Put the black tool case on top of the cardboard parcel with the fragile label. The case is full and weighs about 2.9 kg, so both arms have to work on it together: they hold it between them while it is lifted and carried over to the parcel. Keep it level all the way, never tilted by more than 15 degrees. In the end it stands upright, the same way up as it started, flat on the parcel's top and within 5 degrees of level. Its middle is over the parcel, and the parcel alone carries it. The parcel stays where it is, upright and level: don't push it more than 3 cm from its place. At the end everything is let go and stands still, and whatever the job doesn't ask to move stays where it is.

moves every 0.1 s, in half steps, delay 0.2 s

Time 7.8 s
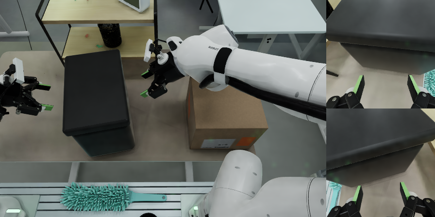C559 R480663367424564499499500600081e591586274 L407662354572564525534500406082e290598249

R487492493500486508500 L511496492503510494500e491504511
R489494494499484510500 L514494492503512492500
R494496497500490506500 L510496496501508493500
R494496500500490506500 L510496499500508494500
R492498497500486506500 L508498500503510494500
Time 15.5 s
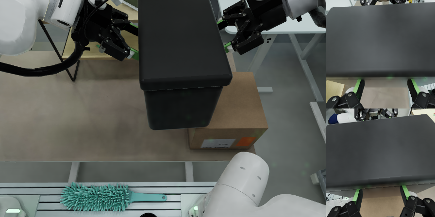C559 R533604359419559495493500600081e606601253 L490604356580560505507499400082e345575282

R533480496 L561472502500504494500
R533478496500502506500 L562470500500502494500
R531478497500502506500 L561472499500502494500
R531478497 L559472500501502493500
R528480497 L557472500501502493500
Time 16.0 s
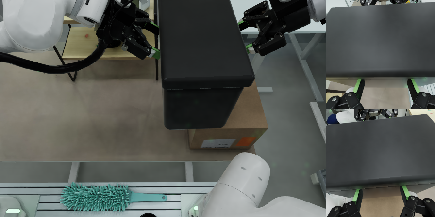C559 R546604358419559497497500600081e607603250 L503604357580560503504499400082e358577283

R527480499501502504500 L555472499501502493500
R524478499 L554472497
R524478499 L554472497
R524480501 L552472496
R524482501 L551474497500500494500
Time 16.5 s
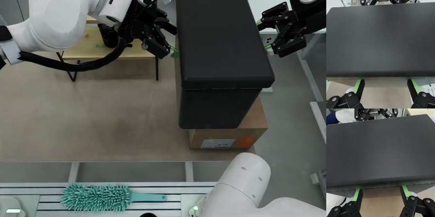C559 R557604357419559499499500600081e608605249 L514604357580560501501500400082e369580284

R521482501500500506500 L548474497
R520482500 L547476496
R517484500 L545478494
R517486503 L544480496
R516488504 L542480497
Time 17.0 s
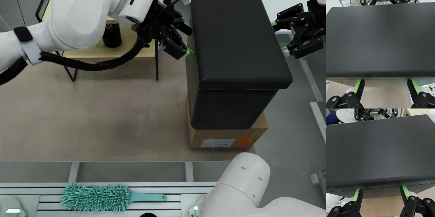C559 R566604357419559500500500600081e609606250 L523605357580560500501499400082e379584286

R514488503 L541480496500500494500
R513490501 L540482494500500494500
R513490501 L537484494501500493500
R508494503 L534486494501500493500
R506496503 L531488494501500493500
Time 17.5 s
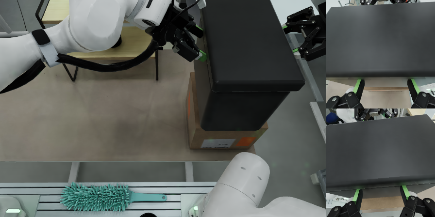C559 R574607357419559500500500600081e611608251 L531607357580560500501499400082e385588287

R500500503 L525490494501500493500
R497500503 L520492494501500493500
R493502501 L514494494501500493500
R490502501 L510494496503500494500
R493500501 L506492497503500494500e492496506
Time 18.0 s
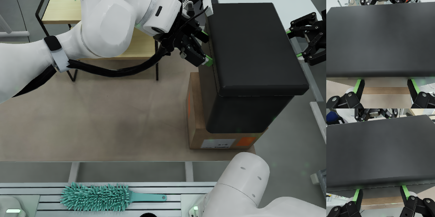C559 R578611357419559499499500600081e612609251 L535612357580560500501499400082e389591288

R496496501 L501492499e489494506
R497498503 L497496500
R497496503 L497496500
R499500501 L497504500
R501504501 L499514499
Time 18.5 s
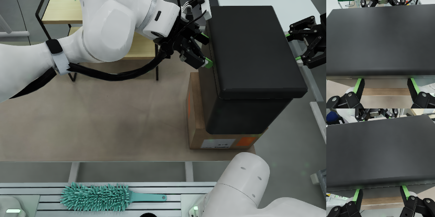C559 R578613357419558499499500600081e613610250 L535613357581558500501500400082e387590289

R504510501 L496514499
R503510503 L496506499
R503506503
R500502503
R501502501
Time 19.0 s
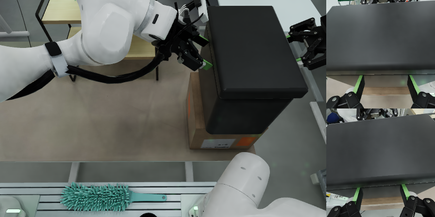C559 R579614357418557499499500600081e613611250 L534615357581558501501500400082e386589288

R503504503
R503504503
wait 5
R506500500 L494502500
R513502501 L486504500
R527502501 L473502499
R535500499 L463498497
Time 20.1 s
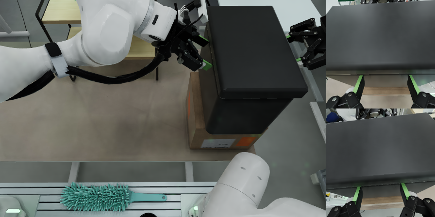C559 R580614358418557500499500600081e613611251 L534615357581558501501500400082e385589288

R547490499 L452492497
R549484499 L448486498
R534488500 L465490499
R528478500 L469480497
R534464500 L467470499
